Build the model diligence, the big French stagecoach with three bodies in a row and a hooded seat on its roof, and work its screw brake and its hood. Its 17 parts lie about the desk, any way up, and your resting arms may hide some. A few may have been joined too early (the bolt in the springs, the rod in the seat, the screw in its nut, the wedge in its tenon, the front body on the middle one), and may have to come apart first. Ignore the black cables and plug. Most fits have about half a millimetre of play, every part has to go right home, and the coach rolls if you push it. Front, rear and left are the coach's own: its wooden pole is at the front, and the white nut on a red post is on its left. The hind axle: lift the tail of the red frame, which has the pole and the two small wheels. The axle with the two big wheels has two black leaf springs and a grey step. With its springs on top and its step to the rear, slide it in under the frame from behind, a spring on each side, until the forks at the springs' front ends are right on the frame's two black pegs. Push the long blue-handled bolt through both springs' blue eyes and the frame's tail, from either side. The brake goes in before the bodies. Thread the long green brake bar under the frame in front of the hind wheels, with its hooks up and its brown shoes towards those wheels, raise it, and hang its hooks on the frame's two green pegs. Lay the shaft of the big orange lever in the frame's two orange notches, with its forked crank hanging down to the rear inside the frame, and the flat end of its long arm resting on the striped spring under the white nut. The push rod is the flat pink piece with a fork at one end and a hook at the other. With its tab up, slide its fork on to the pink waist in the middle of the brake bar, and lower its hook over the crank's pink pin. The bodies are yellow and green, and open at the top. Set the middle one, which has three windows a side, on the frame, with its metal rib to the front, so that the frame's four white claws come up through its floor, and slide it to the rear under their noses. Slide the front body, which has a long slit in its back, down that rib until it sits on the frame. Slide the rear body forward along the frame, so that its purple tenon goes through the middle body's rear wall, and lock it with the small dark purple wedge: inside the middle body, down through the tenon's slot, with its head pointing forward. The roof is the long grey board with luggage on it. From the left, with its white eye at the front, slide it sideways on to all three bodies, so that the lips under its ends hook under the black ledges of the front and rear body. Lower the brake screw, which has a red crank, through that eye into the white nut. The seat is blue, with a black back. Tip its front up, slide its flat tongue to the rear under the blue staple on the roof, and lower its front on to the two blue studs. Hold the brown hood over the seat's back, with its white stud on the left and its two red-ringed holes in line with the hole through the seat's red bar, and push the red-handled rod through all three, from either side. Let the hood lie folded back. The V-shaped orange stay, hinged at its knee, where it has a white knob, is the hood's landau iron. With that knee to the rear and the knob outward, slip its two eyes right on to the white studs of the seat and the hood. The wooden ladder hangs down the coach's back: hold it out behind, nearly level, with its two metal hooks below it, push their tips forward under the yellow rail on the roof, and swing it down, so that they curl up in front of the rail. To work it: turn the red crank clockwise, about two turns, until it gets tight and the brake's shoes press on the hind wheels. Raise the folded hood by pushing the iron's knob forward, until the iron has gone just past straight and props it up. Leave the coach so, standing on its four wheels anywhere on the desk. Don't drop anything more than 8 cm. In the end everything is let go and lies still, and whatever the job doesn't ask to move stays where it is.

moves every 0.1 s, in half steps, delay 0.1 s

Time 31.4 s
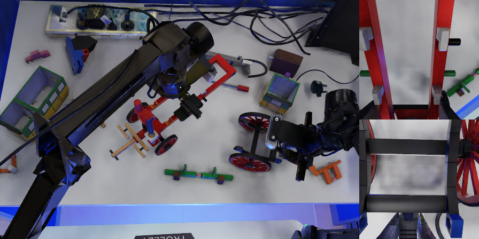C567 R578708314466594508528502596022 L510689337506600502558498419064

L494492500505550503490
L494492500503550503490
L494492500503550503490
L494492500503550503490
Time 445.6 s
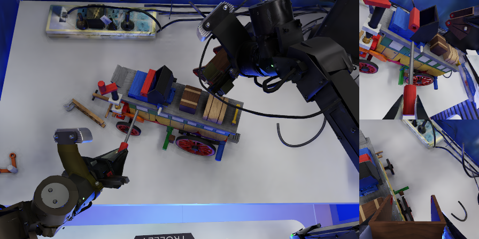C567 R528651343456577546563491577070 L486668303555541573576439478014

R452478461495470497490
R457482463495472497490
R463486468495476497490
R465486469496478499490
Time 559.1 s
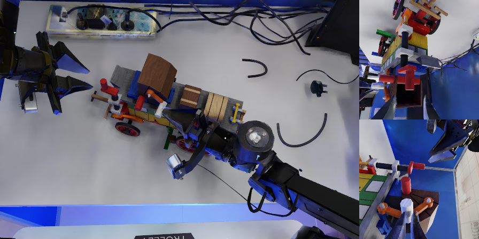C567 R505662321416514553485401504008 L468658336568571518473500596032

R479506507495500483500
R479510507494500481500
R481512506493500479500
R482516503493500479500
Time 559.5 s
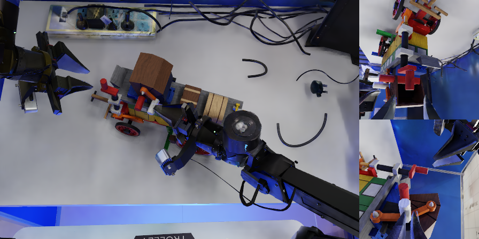C567 R501662323418524552476403507008 L468658336568571518473500596032

R484518503493500477500
R488518502495500485500
R490518501495500491500
R496516499
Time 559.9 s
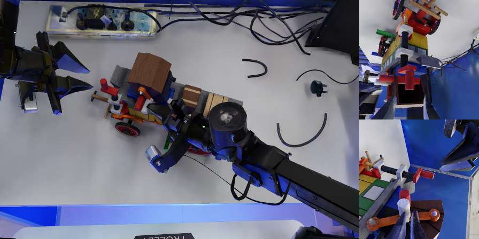C567 R498663324421531552468406509008 L468658336568571518473500596032

R497514499
R501512497
R501512497
R501514497
R501514497
R509508495
R518504490
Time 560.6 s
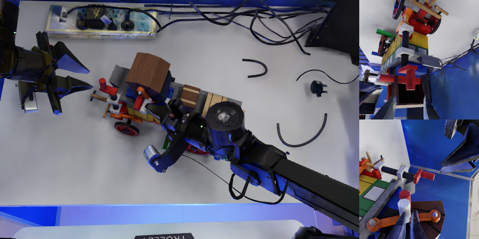C567 R498663324421532552468406509008 L468658336568571518473500596032

R513504481
R502492474
R495488470
R493490471
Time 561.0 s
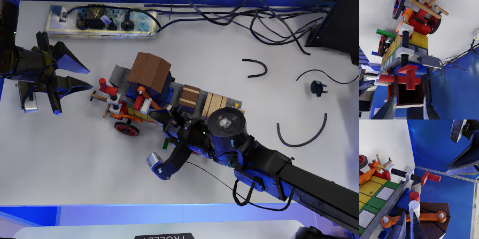C567 R499665319422535551465407510008 L468658336568571518473500596032

R495492483
R499492496
R495492504
R487494504
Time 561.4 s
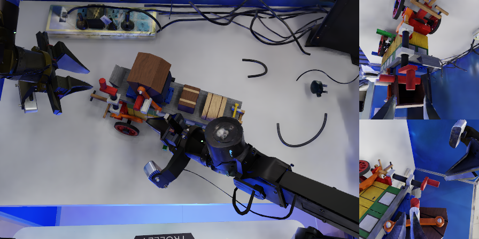C567 R498665317422536551464407511008 L468658336568571518473500596032

R479496507
R478490509504500507500
R485482507504500507500
R491480505504500507500
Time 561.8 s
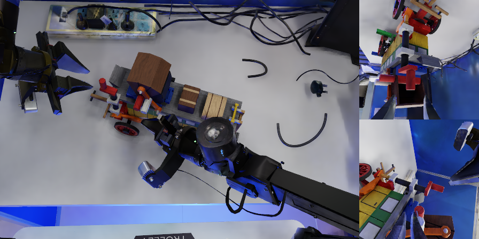C567 R495668317422537551464408511008 L468658336568571518473500596032

R497480509504500507500
R500484513504500507500
R500482515504500507500
R498482513504498505500
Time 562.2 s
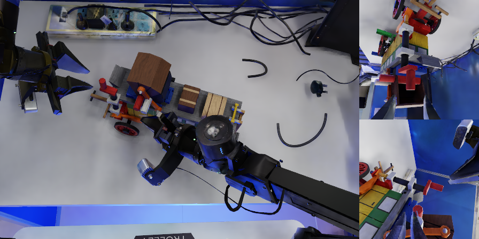C567 R496668319423536552465407511008 L468658336568571518473500596032

R497482511504498505500
R499484511504498505500
R499486509
R498484507
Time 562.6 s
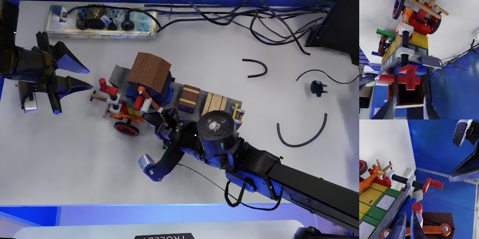C567 R495667320422536551465407511008 L468658336568571518473500596032

R498484507
R500482506504500505500
R500482506504500505500
R499484504
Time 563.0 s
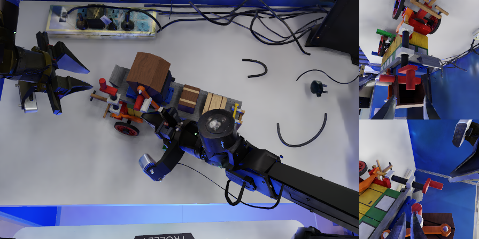C567 R495667321421536550465407511008 L468658336568571518473500596032

R496486493
R494488481
R511488474
R528494470
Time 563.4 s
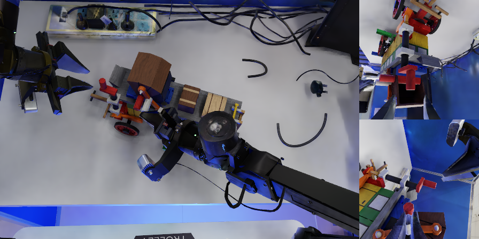C567 R495663319421532552468406508008 L468658336568571518473500596032

R538498473
R535502477494500495500
R527506479494500495500
R516512484494498495500
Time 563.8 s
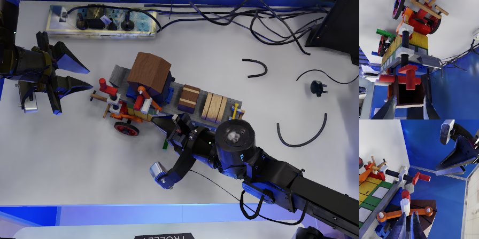C567 R502660315421531553468406508008 L468658336568571518473500596032

R515514487495498497500
R515510487
R514508485
R512508484495496497500
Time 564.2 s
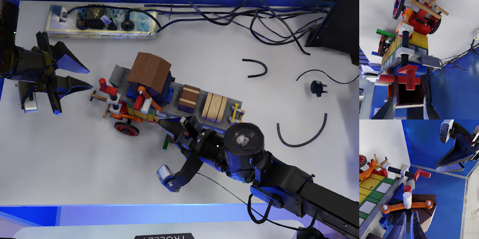C567 R504659314421531554468405508008 L468658336568571518473500596032

R512510484494496495500
R512510486494498495500
R508512487497498497500
R505514490
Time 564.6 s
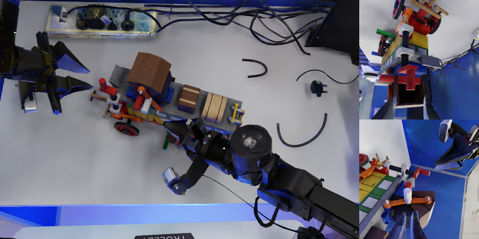C567 R506659312421531553468406508008 L468658336568571518473500596032

R502514493
R501510496
R501510496
R500510494
R499510496
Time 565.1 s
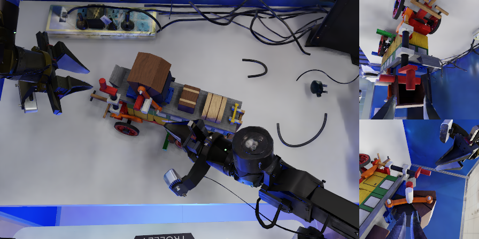C567 R507660312422532553467406509008 L468658336568571518473500596032

R499506496
R499504496
R499504498
hold
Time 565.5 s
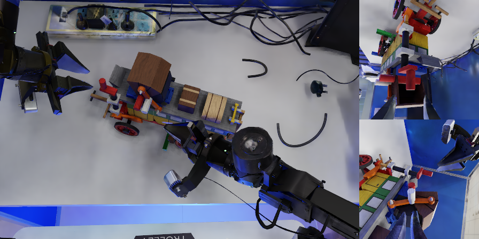C567 R507660312421533552467406509008 L468658336568571518473500596032

hold
hold
R525516500493508498492
R551532501488518495492
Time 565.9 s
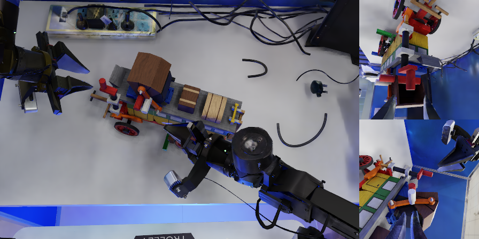C567 R508661311422534552467406510000 L468658336568571518473500596032

R566542502486524494500
R569542506486528494500
R567542506484528497500
R563538505486526496500
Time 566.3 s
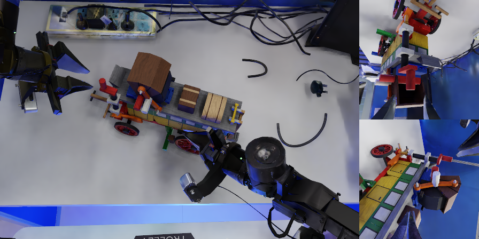C567 R520669311431541560466409523000 L468658336568571518473500596032

R541526504491518497500
R535520504491514499500
R535520504491514499500
R532520502493514498500
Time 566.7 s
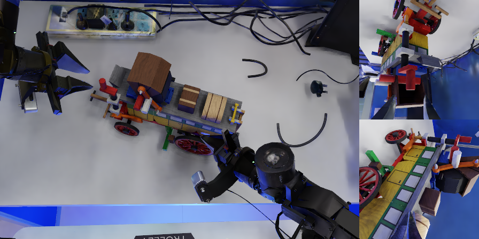C567 R528673312439546564467411532000 L468658336568571518473500596032

R528518502493512498500
R524514503496510499500
R520510502496508499500
R518508503496508499500
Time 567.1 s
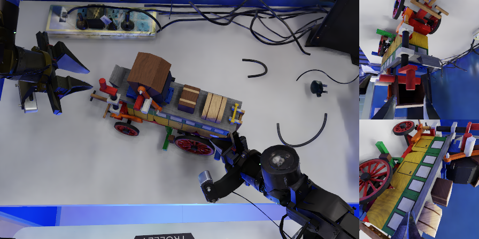C567 R532676311442549566467413536000 L468658336568571518473500596032

R516508503496508499500
R515510502496508499500
R515510502497508499500
R511506503498506501500
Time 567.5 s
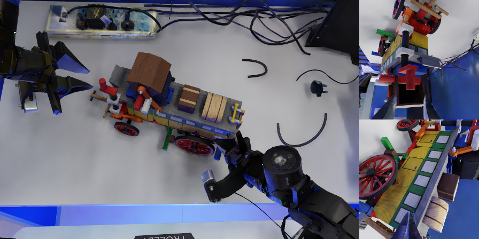C567 R534678311445550566468414539000 L468658336568571518473500596032

R508502504
R505500503
hold
hold
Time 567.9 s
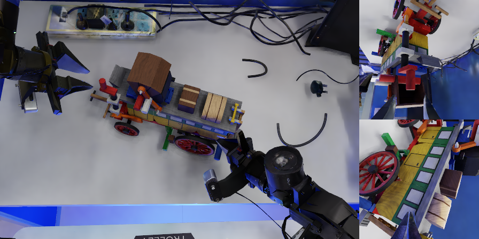C567 R535678312446550567468414539000 L468658336568571518473500596032

hold
R502500508
R504500513
R501498510
R499492511
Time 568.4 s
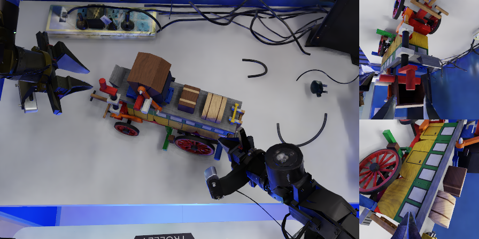C567 R536679313447552567469414541000 L468658336568571518473500596032

R500492515
R500490513
R497488511
R497488511
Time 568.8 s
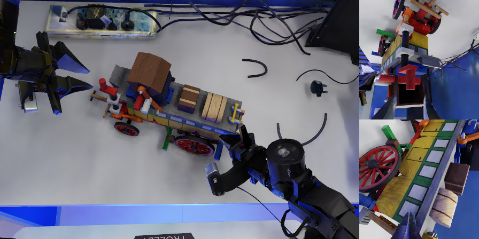C567 R536679315446552566469415542000 L468658336568571518473500596032

R500490513
R500488513
R499488509
R497488505
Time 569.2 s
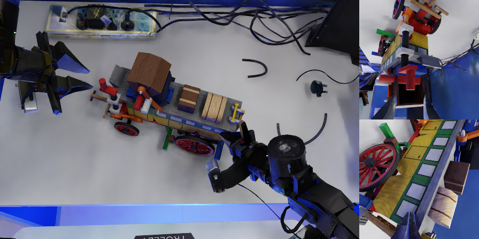C567 R537679316446552566469415542000 L468658336568571518473500596032

R497488505
R497488505
R500490506
R500492506
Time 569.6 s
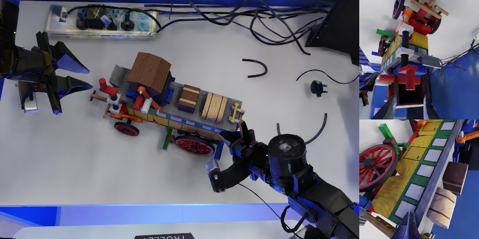C567 R536679316445552566469414541000 L468658336568571518473500596032

R499494504
R501496504
R501496504
R501496504
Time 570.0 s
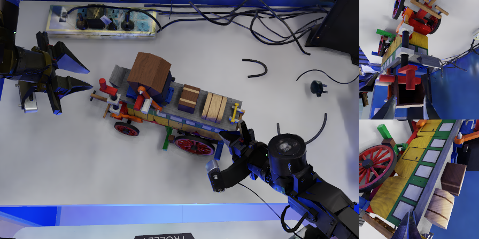C567 R536678316445551566469414540000 L468658336568571518473500596032

R503498501
hold
hold
hold
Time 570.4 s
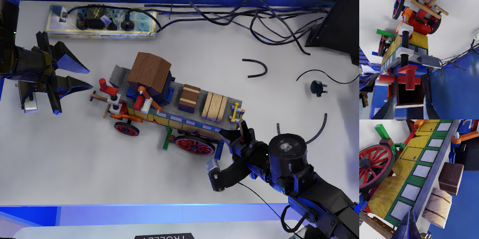C567 R536678316445550567469414540000 L468658336568571518473500596032

hold
R503502503
R504502507
R502502506
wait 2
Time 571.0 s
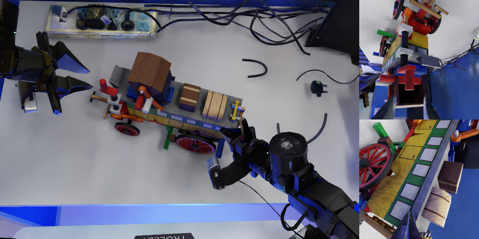C567 R537678318446550567469413540000 L468658336568571518473500596032

hold
R506500479499500498540 L489486497500500500538
R510496457499500498540 L479472494500500500538
R532494450496488499534 L477470493499500498524
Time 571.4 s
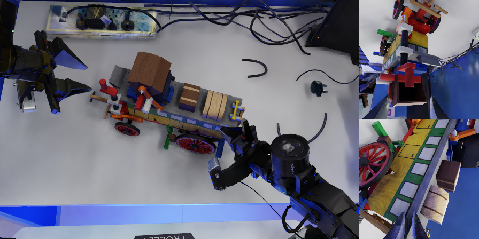C567 R538674315447547570470412537031 L466656336567572520473499596065

R548502453491476497514 L480474490497502499505
R541504456491470497500 L486480490
R525500459491468499500 L491484490
R520500462494470500500 L494488494
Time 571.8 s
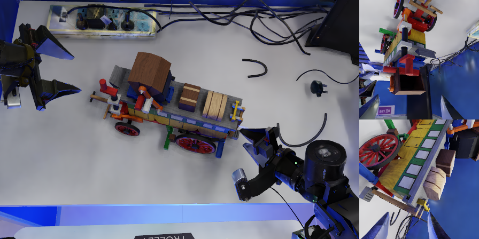C567 R548672311441549564465413535044 L463651335567572519473499596070

R514500466494474500500 L494490495
R507500468494476502500 L496492495
R502500472493480504500 L497494497
R500500475493482504500 L499494496
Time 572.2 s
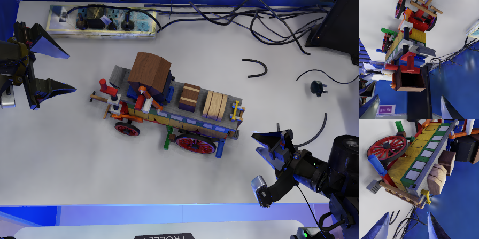C567 R553671308437550559461414532044 L461649334567572519473499596070

R499500475495484504500 L499494496
R499500475495484506500 L499494498
R499500477494484506500 L499494498
R497498478494484506500 L499496498
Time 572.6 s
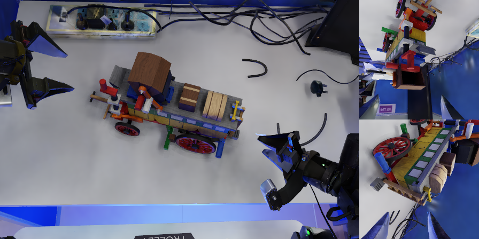C567 R556670307435552556458414530044 L461648334567572519473499596070

R490498480494488508500
R486500481496490508500
R487500485496492508500
R487500485494494508500
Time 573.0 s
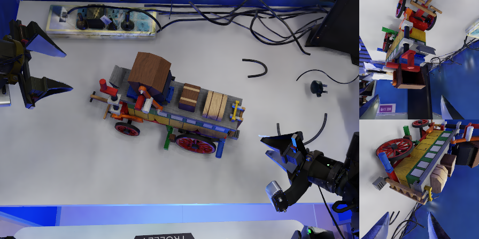C567 R557670306434552554457415529044 L461648334567572519473500596070

R485500486495494510500
R485500486495494510500
R491502490494496508500
R494504494495498504500
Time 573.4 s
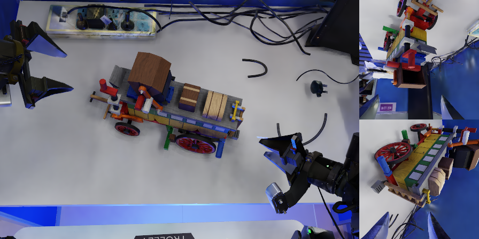C567 R555670305431550552459414529044 L461648334568571518474500596070

R497502497
hold
hold
hold
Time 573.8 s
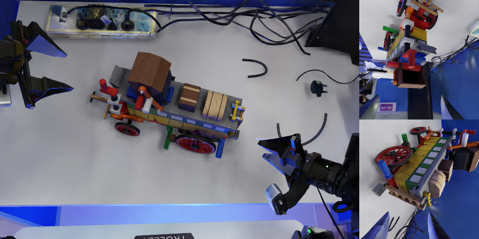C567 R555670305431551551459414530044 L461648334568571518474500596070

hold
hold
hold
hold
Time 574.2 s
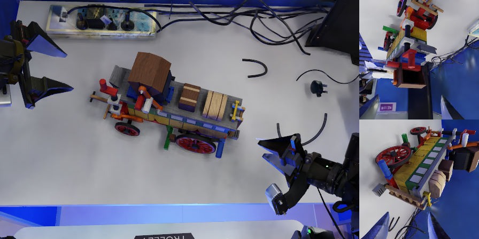C567 R555670305431551551459414530044 L461648334568571518474500596070

hold
hold
hold
hold
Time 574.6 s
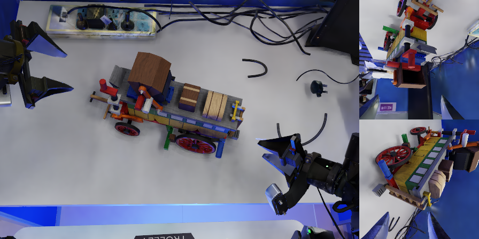C567 R555670305431551551459414530044 L461648334568571518474500596070

hold
hold
